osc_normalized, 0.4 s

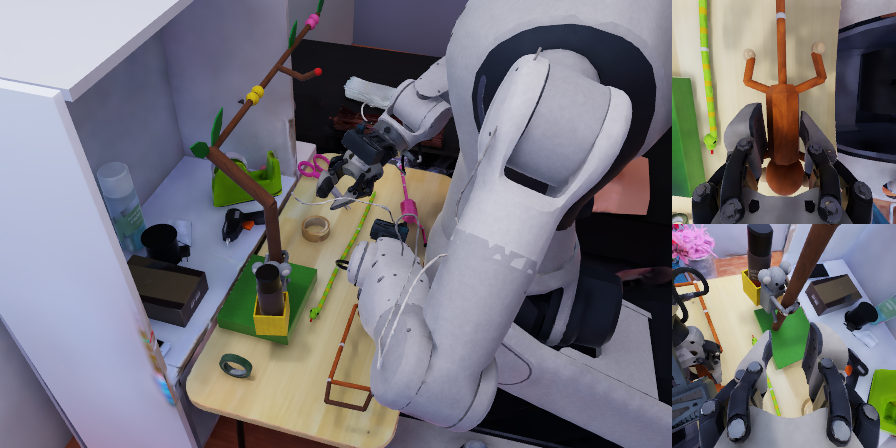R 319 20 234, 50 76 -41, 87 -42 27, 31. L 206 44 43, 12 -53 -84, -99 -2 -13, 33. Camera 53 802 957, 22 -69 -69, -95 -30 0

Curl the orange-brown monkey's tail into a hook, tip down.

[0.020, -0.310, -0.096, -0.165, -0.292, 0.021, 0.53, 0.081, 0.027, 0.101, 0.052, 0.081, 0.160, 1.00]
